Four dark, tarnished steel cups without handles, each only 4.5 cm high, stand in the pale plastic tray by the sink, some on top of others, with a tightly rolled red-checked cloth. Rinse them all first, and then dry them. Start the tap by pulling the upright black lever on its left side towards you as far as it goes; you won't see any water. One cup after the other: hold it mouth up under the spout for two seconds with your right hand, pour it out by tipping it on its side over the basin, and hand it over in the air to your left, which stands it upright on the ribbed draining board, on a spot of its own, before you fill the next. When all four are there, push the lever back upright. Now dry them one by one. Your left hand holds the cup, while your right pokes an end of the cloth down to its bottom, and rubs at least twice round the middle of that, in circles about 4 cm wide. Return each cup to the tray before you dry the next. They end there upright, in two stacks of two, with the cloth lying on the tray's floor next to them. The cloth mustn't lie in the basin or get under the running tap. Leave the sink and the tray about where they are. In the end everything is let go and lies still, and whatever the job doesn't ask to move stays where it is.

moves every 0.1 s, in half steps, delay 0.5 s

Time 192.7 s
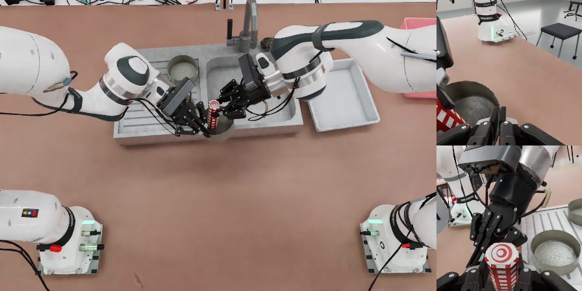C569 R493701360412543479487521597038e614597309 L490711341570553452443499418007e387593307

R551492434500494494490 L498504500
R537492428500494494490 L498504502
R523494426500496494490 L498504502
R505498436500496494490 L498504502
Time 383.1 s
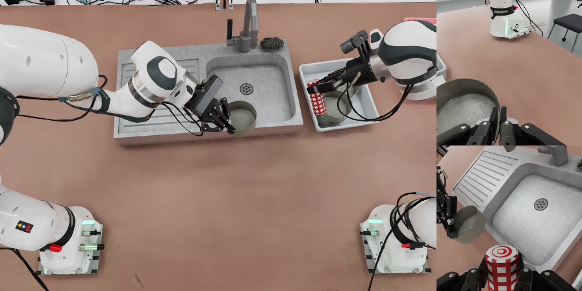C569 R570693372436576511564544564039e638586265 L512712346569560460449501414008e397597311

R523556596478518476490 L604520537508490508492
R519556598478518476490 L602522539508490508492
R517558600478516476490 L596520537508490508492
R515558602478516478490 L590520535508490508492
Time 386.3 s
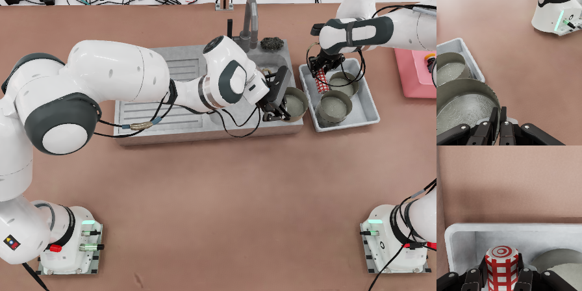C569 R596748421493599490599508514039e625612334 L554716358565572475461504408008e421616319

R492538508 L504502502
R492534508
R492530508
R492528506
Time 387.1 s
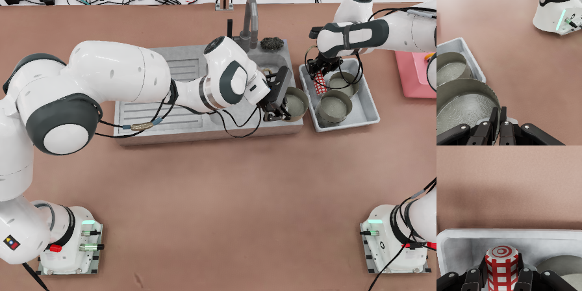C569 R596753421494599489599508514039e624615336 L555716359565572476462504408008e422617319

R504500498
R504500498
R504500498
R502500496
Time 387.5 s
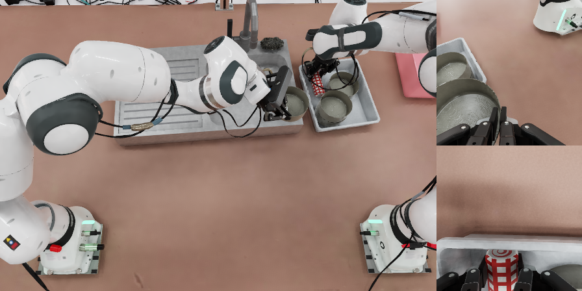C569 R595756422494599489599507515039e623617337 L555716359565572476462504408008e422617319

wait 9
R502498500500500500514
R502498500500500500509
R502498500500500500509
hold
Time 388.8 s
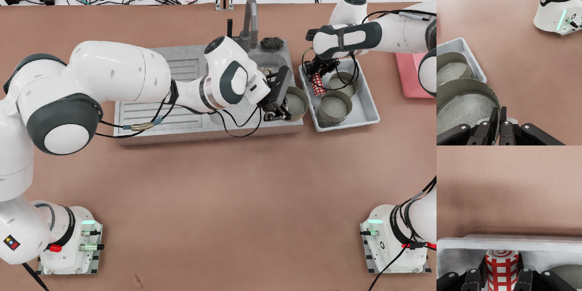C569 R595756422495599489599507515039e623617338 L555717359565572477462504408008e422617319

hold
hold
hold
hold
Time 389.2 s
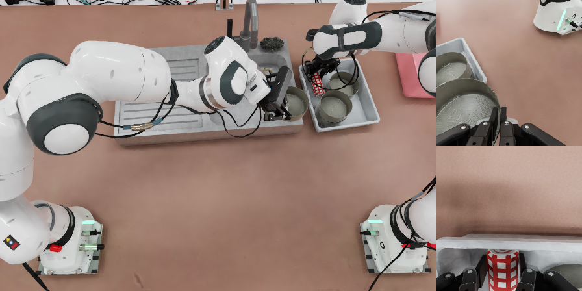C569 R595756422495599488599507515048e623617338 L555717359565572477462504408008e422617319

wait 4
R500482500
R500466500
R502434498
R504404494
R508384492
R510374488
R504374478504494502500
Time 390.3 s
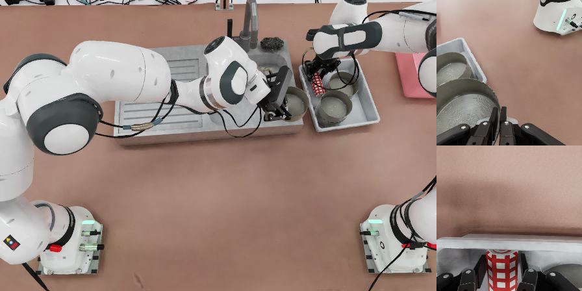C569 R595755422495599488599507515047e623616337 L555716359565572477462504408008e422617319

R500378466508490506500
R488400446516478510500
R475422428522468516500
R465438414526462520500
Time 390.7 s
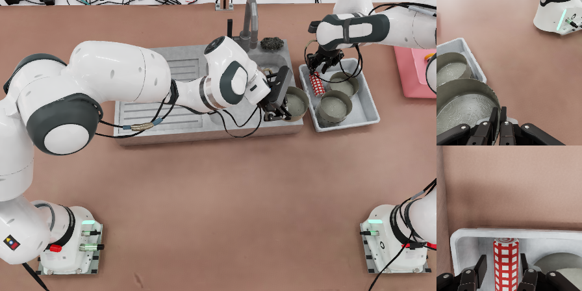C569 R595742423495599488599507515047e624612332 L555716359565572477462504408008e422617319

R461448408528462524500
R465448408530462524500
R469446410532462524500
R471444412532462524500
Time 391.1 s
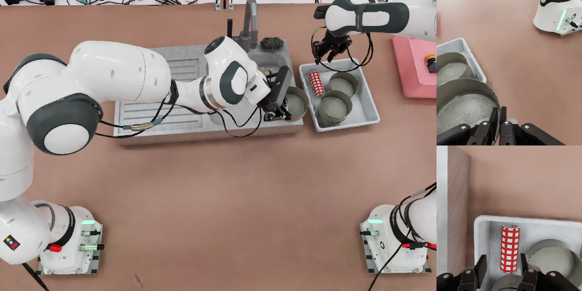C569 R594726421493600494596508526047e626603323 L555716359565572477462504408008e422617319

R473444414532462522500
R475444416532464520500
R477444418532464520500
R479446420534464520500
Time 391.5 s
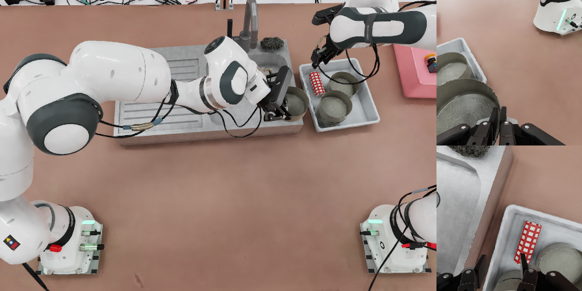C569 R585718410481598506585514550047e628594308 L555716359565572477462504408008e422617319

R479446420534464520500
R479446422534464518500
R475444422534464518500
R471452426534466518500
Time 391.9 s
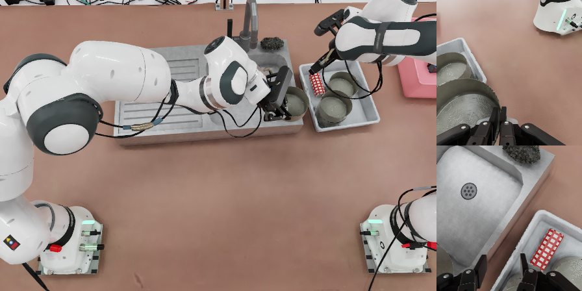C569 R579712401469594513572515567047e629589297 L555716359565572477462504408008e422617319

R471458428532468518500
R474494448524478512500
R474526468516486508500
R476550490510496504500
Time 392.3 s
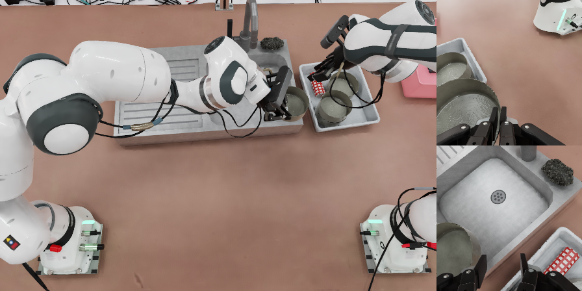C569 R573705391455587518554511583047e631587284 L555716359565572477462504408008e422617319

R480560504
R490556512
R492552516
R490542520500506498500
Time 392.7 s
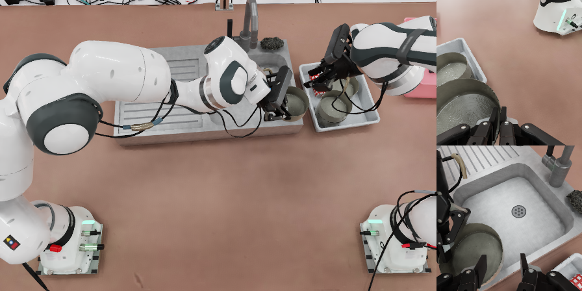C569 R567701383445581521539503592047e632586278 L555716359565572477462504408008e422617319

R490530522502506500500
R490528520502506500500
R490526518502506500500
R492526516502506500500
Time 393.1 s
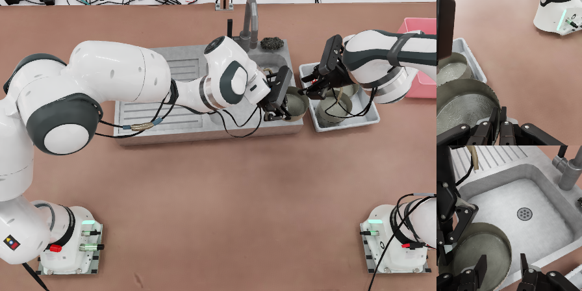C569 R564708382444580521537502593047e631586281 L555716359565572477462504408008e422617319

R494522516502508500500
R494524516502508500500
R494524514502506498500
R494526514502506498500
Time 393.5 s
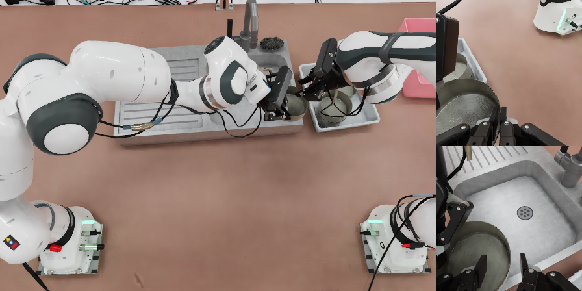C569 R562712383444580521536502593047e629587285 L555716359565572477462504408008e422617319

R496522514502506498500
R496516512502506498500
R498512512500506500500
R500510510502506500500
